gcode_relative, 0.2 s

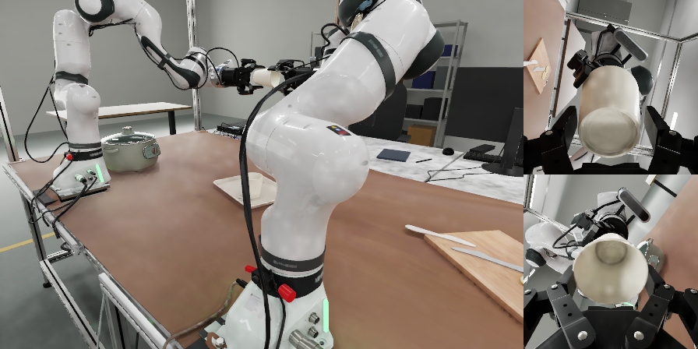R 544 25 429, -23 97 0, 48 12 -87, 78. L 537 71 433, 23 -97 2, 20 7 98, 71. Camera -379 -819 469, 68 66 -33, 70 -72 0

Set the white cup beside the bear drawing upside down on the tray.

T1 G91 G1 X0.5 Y-0.3 Z-0.2 A0.0 B0.0 C0.0 S38.0
T2 G91 G1 X0.5 Y-0.1 Z-0.6 A0.0 B0.0 C0.0 S29.4
